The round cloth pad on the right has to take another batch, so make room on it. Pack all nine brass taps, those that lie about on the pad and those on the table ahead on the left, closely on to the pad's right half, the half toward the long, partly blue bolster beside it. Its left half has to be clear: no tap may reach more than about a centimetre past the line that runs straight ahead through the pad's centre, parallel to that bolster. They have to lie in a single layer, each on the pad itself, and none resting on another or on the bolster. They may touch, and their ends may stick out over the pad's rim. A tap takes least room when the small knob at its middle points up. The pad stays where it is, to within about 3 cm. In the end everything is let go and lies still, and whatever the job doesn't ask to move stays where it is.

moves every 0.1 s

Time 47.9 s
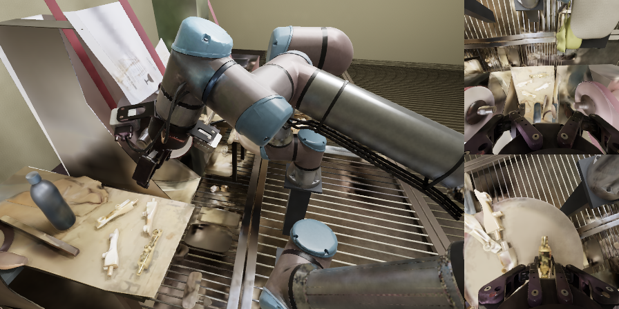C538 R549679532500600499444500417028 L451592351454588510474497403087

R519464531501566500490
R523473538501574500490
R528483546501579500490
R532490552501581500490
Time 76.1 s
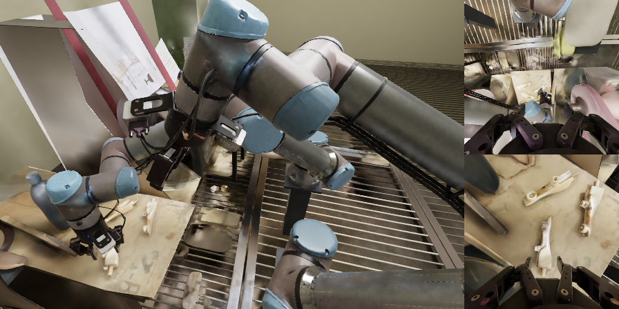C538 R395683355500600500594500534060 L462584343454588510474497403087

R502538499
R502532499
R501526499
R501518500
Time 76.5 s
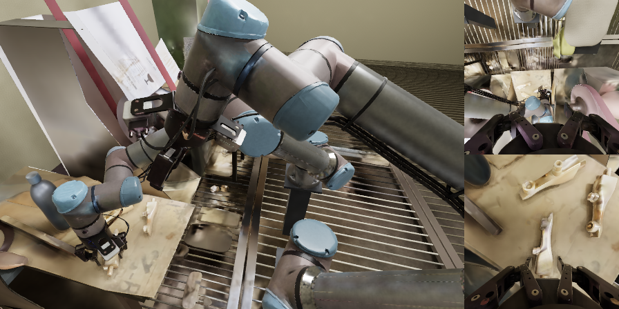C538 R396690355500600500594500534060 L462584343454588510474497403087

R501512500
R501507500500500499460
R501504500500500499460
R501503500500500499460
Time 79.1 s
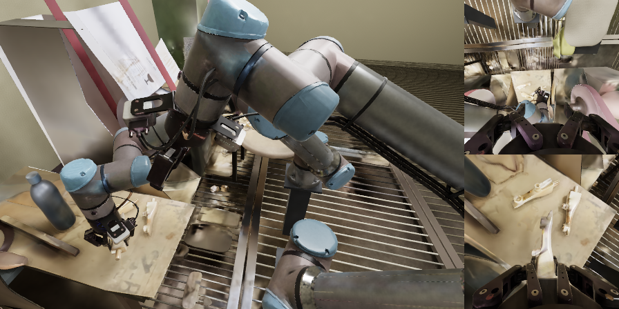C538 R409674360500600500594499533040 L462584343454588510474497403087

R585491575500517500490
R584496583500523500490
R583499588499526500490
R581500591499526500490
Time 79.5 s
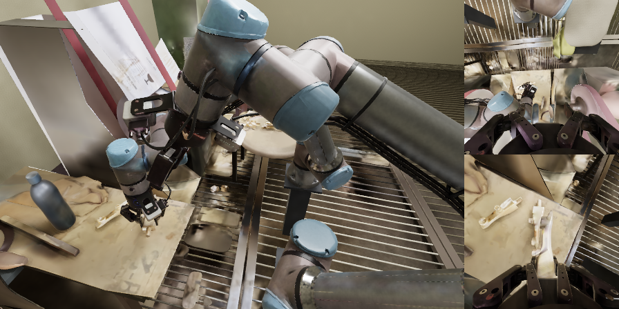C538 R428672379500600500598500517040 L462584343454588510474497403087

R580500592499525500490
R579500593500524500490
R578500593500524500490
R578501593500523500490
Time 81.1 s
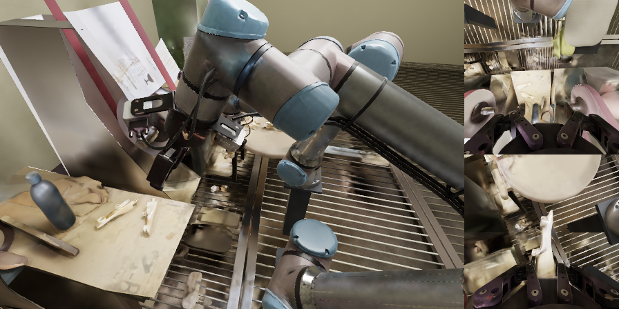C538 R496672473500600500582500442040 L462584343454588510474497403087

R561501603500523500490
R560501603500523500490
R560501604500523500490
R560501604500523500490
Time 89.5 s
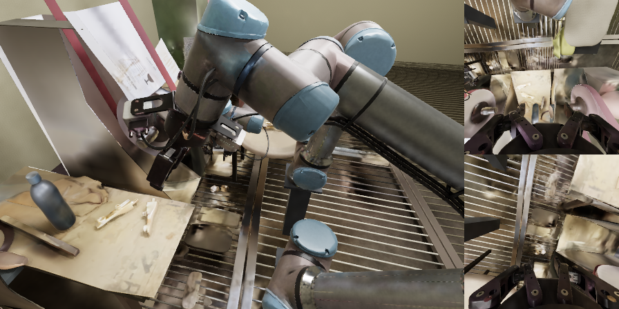C538 R478671462491596526400491499048 L462584342454588510474497403087

R416502397508540502500
R414502401508539501500
R415502406508538501500
R414502414508538500500
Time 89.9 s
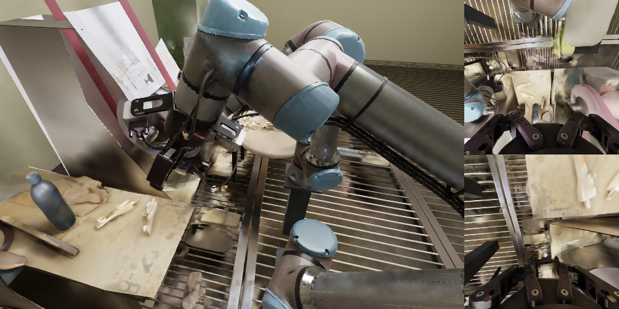C538 R455671436502594534407489534048 L462584342454588510474497403087

R413502420508538499500
R409502428507539498500
R405502435507540497500
R400503447506531498500
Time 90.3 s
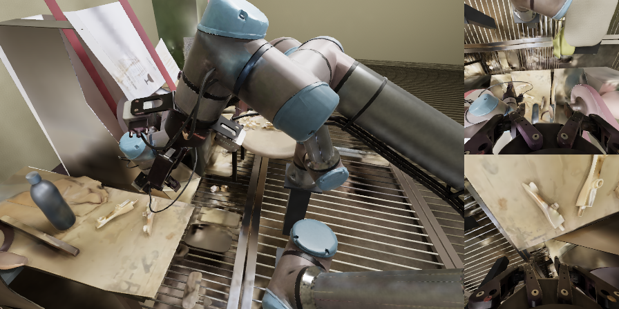C538 R433671418514592537422487561048 L462584342454588510474497403087

R396503457504522498500
R392503473503513499500
R390503485501506499500
R400512491
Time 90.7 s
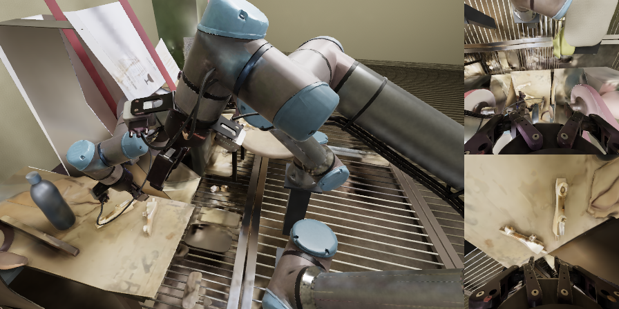C538 R407671409521590537431486571048 L462584343454588510474497403087

R411520494
R434525494
R455527492
R473521494
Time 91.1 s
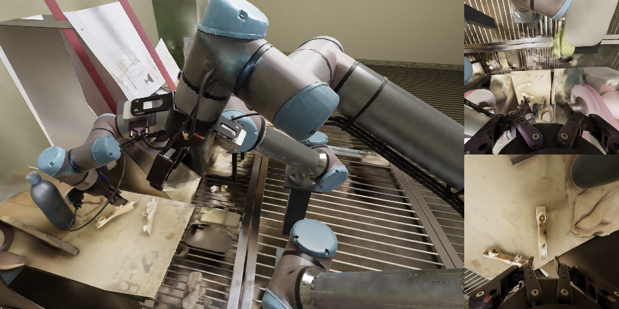C538 R389676408521590537431487572048 L462584342454588510474497403087

R486515496
R493509497
R497506498
R499504499
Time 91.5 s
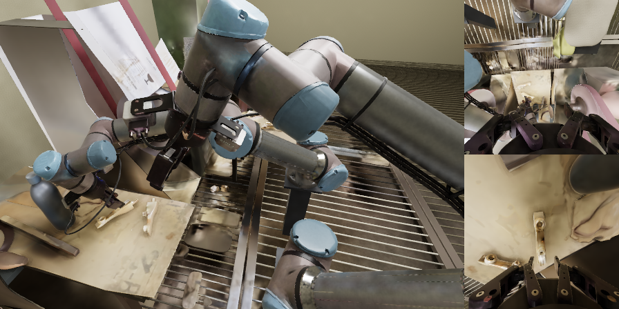C538 R386678407521590537431487572048 L462584343454588510474497403087

R500503499
R500502500
hold
hold
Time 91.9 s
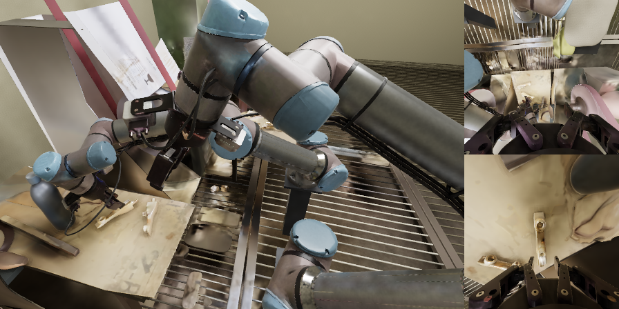C538 R386679407521590537431487572048 L462584343454588510474497403087

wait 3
R501503500500499500500
R501506501500498500500
R502516502500496500500
R503523502500494501500
R503526502500494501500
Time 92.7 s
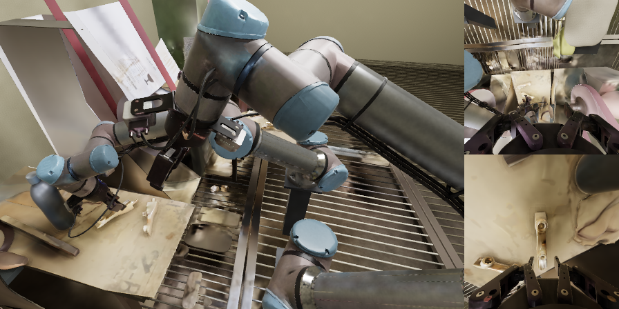C538 R387682407520590538430487570048 L462584342454588510474497403087

R502527501500495501500
R502522501
R501518501
R501511501
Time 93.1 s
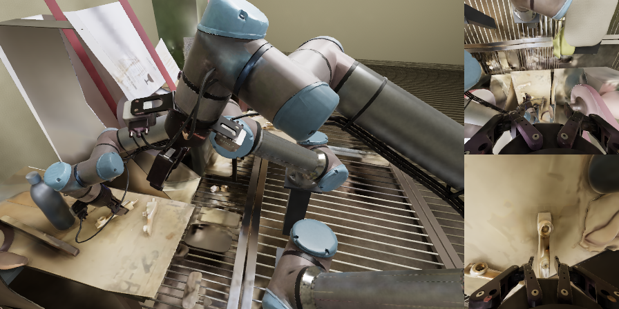C538 R387688407519591538428487568048 L462584342454588510474497403087

R500507500
R500504500501500500460
R500502500501500500460
R500501500501500500460
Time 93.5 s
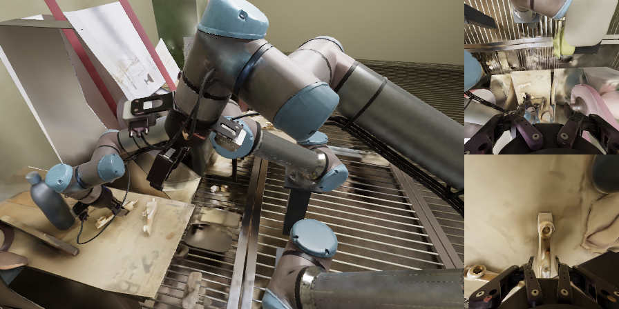C538 R387690407518590538427486567041 L462584343454588510474497403087

hold
R500500500500500500466
R500500501500500500472
R500500501500500500472
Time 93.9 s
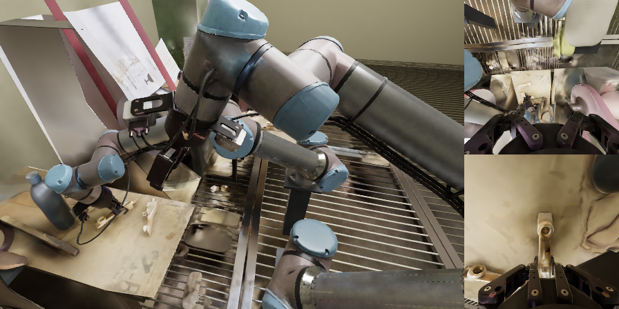C538 R387689407518590539427486567028 L462584343454588510474497403087

R500500501500500500472
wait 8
R500493500
R500486500
R502466500
R503446499
R525436496
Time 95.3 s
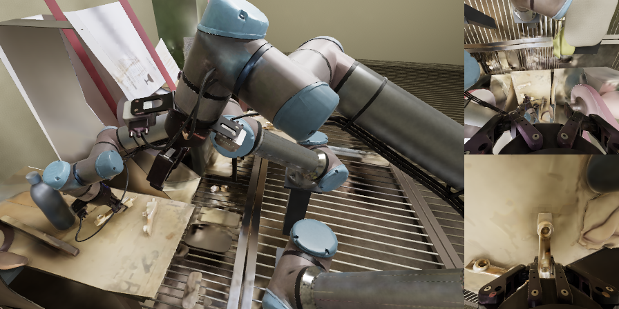C538 R388684408519590539427486567028 L462584343454588510474497403087

R546434494
R573449492
R594466490
R607480496
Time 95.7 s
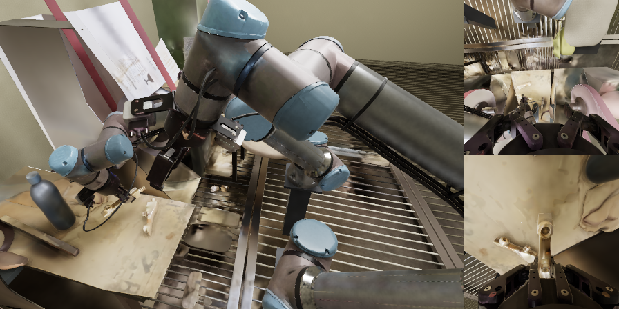C538 R399672407519590539427486567028 L462584343454588510474497403087

R615489502
R617494515499494500490
R616497526499487500490
R611498541499476499490
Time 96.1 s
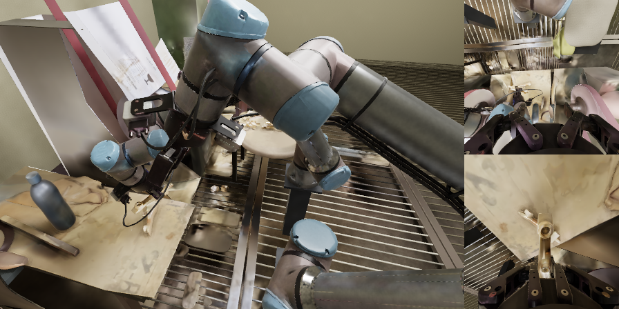C538 R429669409517590539424487564028 L462584343454588510474497403087

R605499554499467499490
R596499569499461498490
R588499580499458498490
R580499588499458498490
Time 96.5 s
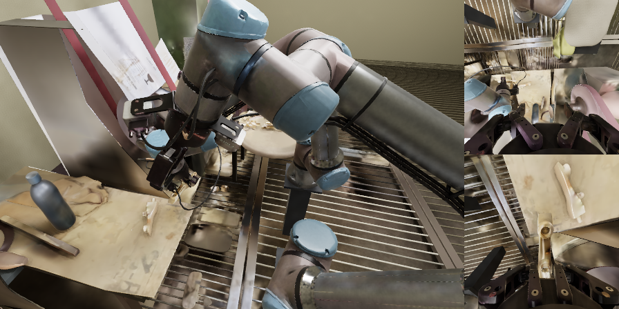C538 R453669425506591541409488539028 L462584343454588510474497403087

R575500593499458498490
R570500597500459498490
R567500599500459498490
R565500600501457498490
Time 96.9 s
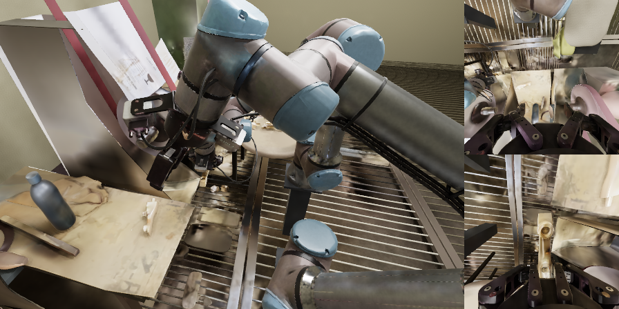C538 R469669448494591540401491506028 L462584343454588510474497403087

R563500600501456498490
R561500601501454498490
R559499603502453498490
R558499606502453498490
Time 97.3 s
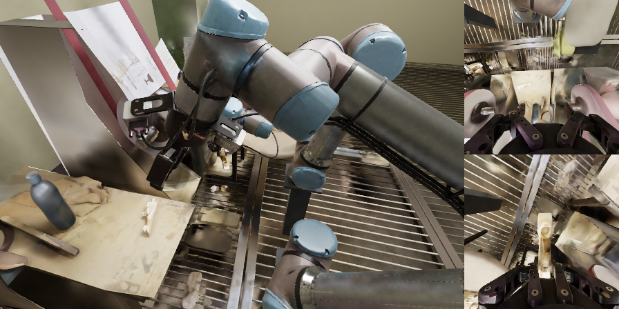C538 R481669468484592537403492476028 L462584343454588510474497403087

R558499611502451499490
R559499617503450499490
R561499623503448499490
R564498629504445500490
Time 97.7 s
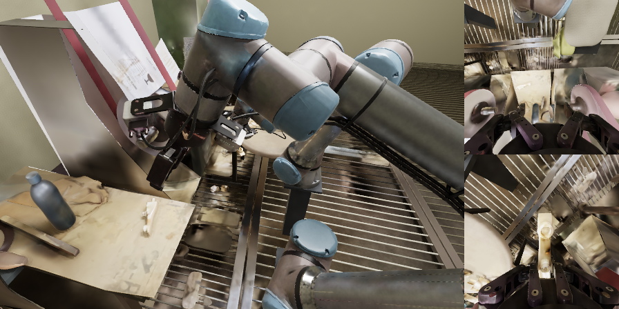C538 R493670490475592529416494446028 L462584343454588510474497403087

R567498635504443501490
R571497642505441501490
R574496648505439502490
R578494655505437503490
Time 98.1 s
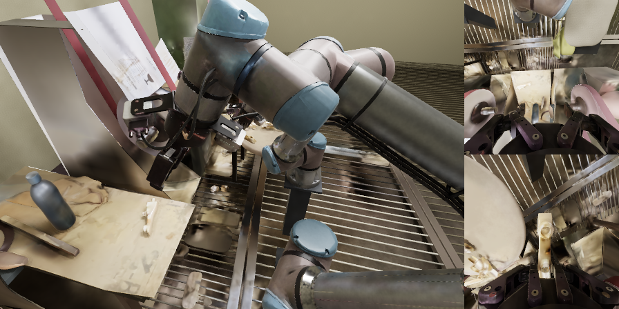C538 R501670511470593520436496423028 L462584343454588510474497403087

R582494659506436504490
R585494663506435504490
R587495664506434505490
R586500656505439505490
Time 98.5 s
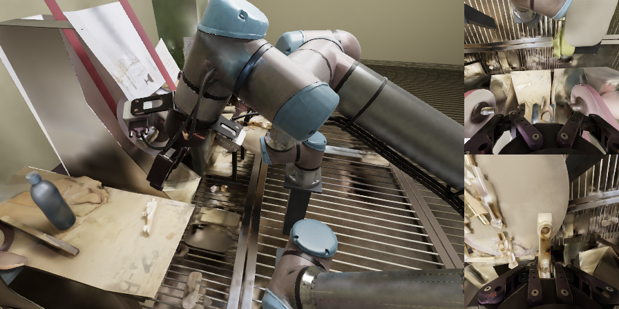C538 R513669537464593509469497405028 L462584343454588510474497403087

R583505646505444505490
R573510621504456505490
R560514593503468504490
R541513560502481503490
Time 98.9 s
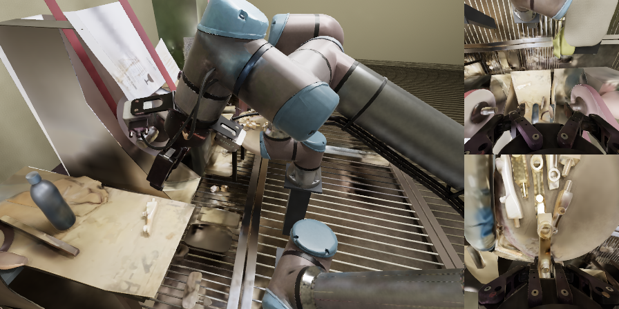C538 R529671565460592497505499400028 L462584343454588510474497403087

R524509534501490502490
R512505518501495501490
R505502509
R502500505
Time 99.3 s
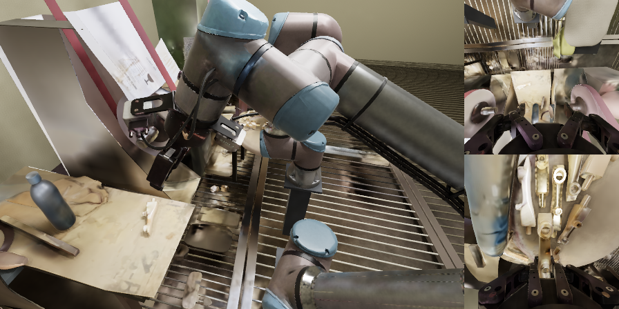C538 R533673571460591495512500401028 L462584343454588510474497403087

R501499503
R500498502
hold
hold
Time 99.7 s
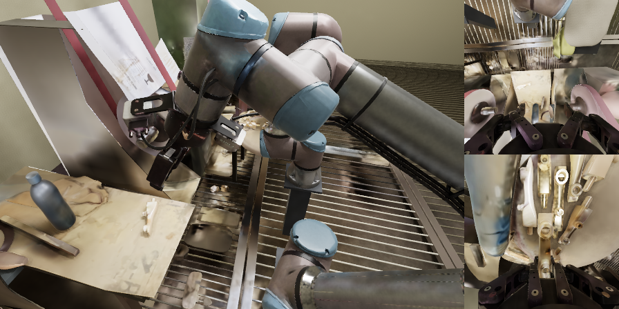C538 R534673572460591495512500401028 L462584343454588510474497403087

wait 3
R500503499
R500506499
R500515499
R500524499
R500532499
R500538499
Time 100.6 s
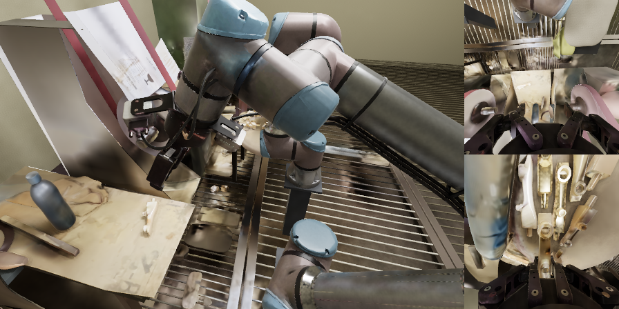C538 R534677572460591496512501401028 L462584343454588510474497403087

R500537499
R500533499
R500527499
R500521499
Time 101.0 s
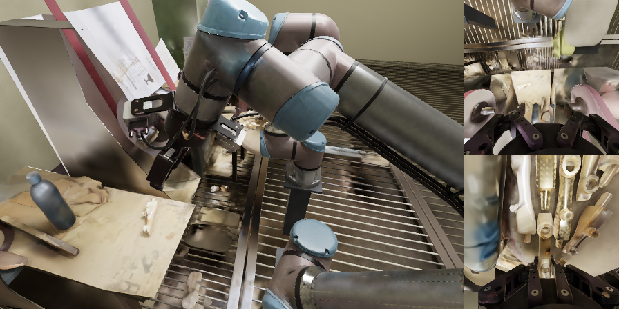C538 R534684572460591496512501401028 L462584343454588510474497403087

R500515498
R500510498
R500506498499500500514
R500504499499500500508
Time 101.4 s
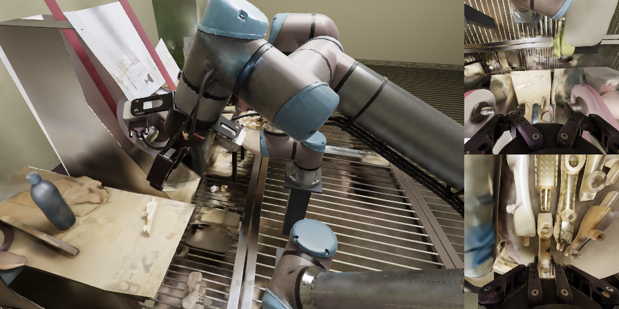C538 R534687572459591496512501401028 L462584343454588510474497403087

R500503499499500500508
R500502499499500500508
hold
hold
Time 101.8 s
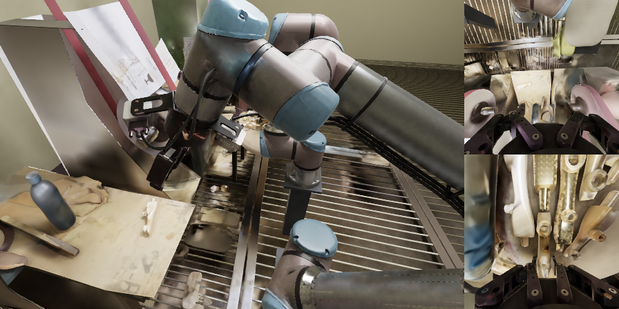C538 R533688572459591495512500401035 L462584343454588510474497403087

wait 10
R500493500
R500486500
R499467497500501500500
R498450495500503499500
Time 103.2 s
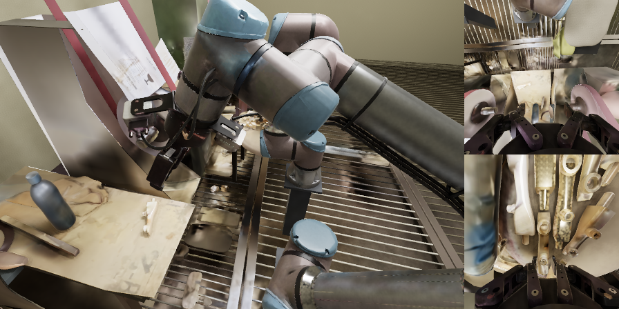C538 R534684572460591495512500401035 L462584343454588510474497403087

R488450470500510497500
R478456446500517496500
R469471422500521495500
R462484404500524494500
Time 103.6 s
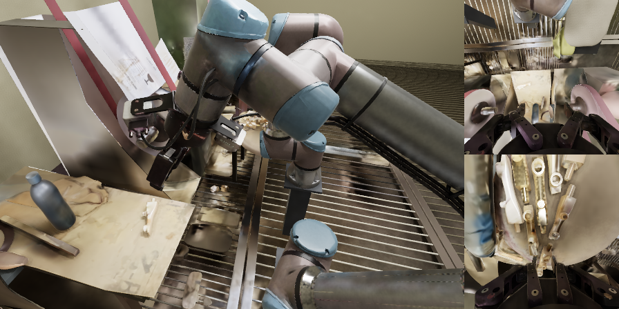C538 R529673561462593500500500400035 L462584343454588510474497403087

R458493396500525494505
R457498391499526494505
R456501389499526494507
R456502387498526494507
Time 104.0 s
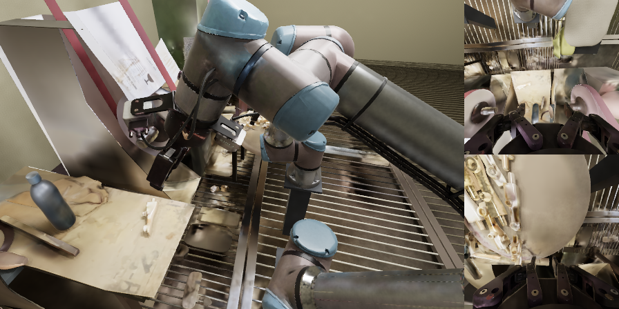C538 R519671536468594507479500402040 L462584343454588510474497403087

R456503387498526494500
R457503387498526494500
R457503387497526494500
R458502387497526494500
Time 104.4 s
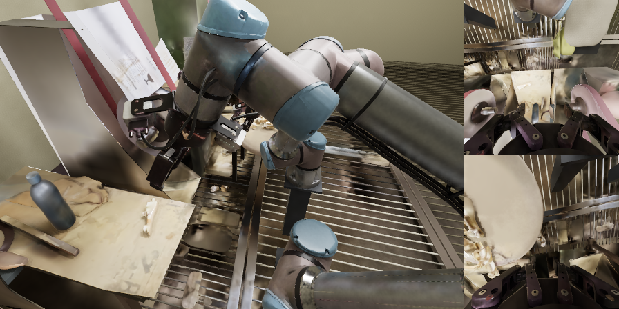C538 R508671509475596511459500409042 L462584342454588510474497403087

R457502387497526494505
R456501387497526494505
R454501388497527495507
R451501389496527495507
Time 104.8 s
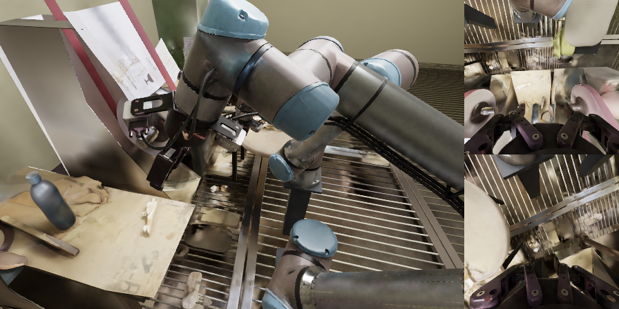C538 R497672482483598513440500420047 L462584342454588510474497403087

R447500391496528495505
R443501392496528495500
R438501394496527495500
R434502396496526496500
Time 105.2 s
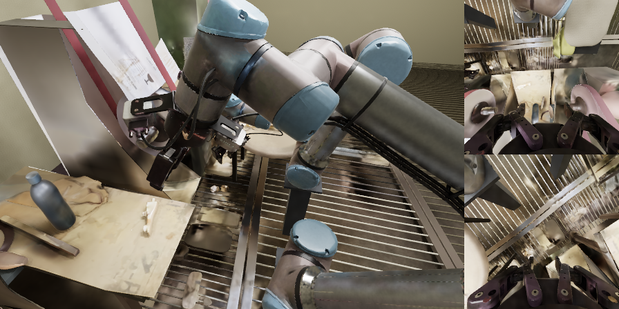C538 R483671457489599512423500436051 L462584342454588510474497403087

R429502400495525496500
R424502404495525496500
R419502409494525496505
R414502413494526497505
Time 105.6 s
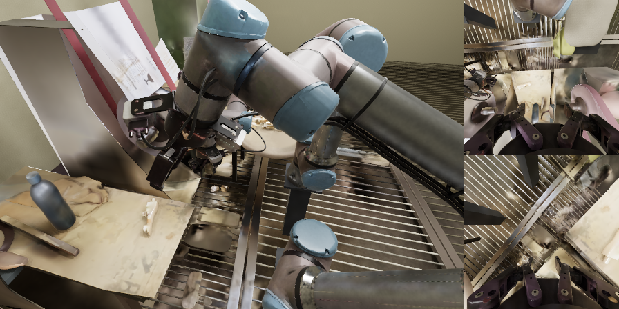C538 R465671434495599510412500453052 L462584342454588510474497403087

R408503420493528497507
R403503427493529497507
R397503442493528497500
R391503455494527498500
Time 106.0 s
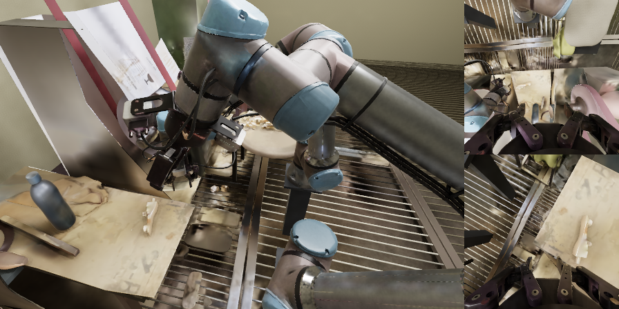C538 R446671418498600505404499472058 L462584342454588510474497403087

R398511468494523498500
R406519478495520499500
R430524483497513499500
R451527485498508499500
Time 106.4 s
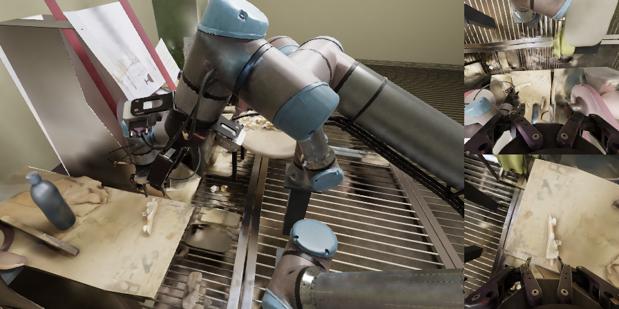C538 R420674410500600501400500492059 L462584342454588510474497403087

R471522489499505499500
R484515492
R492510496
R496505498
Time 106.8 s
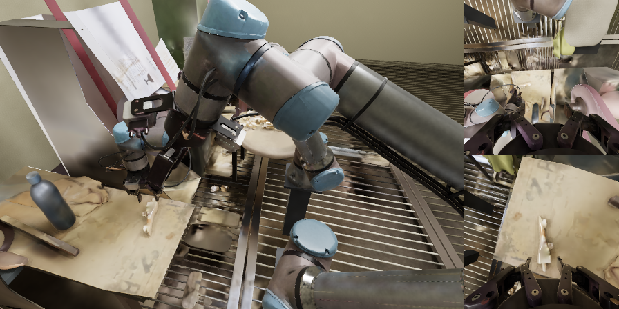C538 R415678408500600500400500495059 L462584342454588510474497403087

R498504499
R499502499
R500502500
hold
